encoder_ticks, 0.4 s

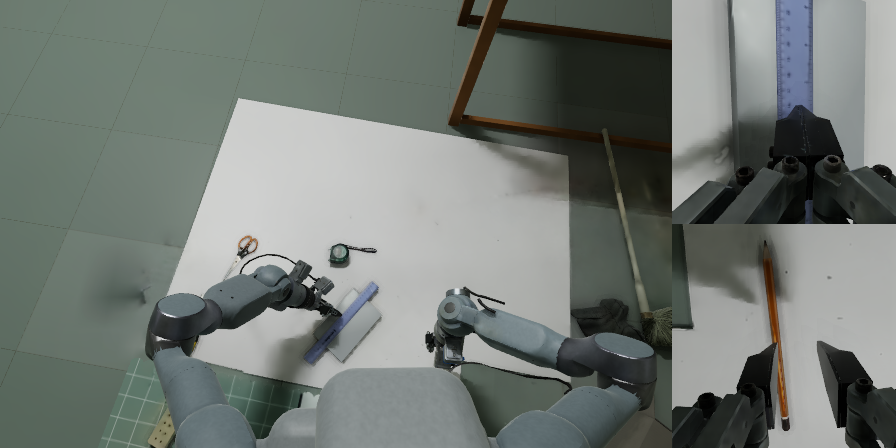R joints -20 41 -62 92 -49 26 -54, 282 -233 65, -11 1 -99, 12 99 0, 26. L joints 10 -61 79 -55 -85 25 30, 396 41 41, -9 -62 -78, -56 -62 56, 0. Camera 47 59 1489, 41 0 -91, 0 -100 0
1817,2513,1342,3091,1491,2347,1430,26,2166,1350,2942,1418,1079,2328,2384,0

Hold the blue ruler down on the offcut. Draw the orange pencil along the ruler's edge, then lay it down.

1817,2491,1334,3101,1466,2365,1452,25,2171,1336,2943,1438,1077,2326,2396,0
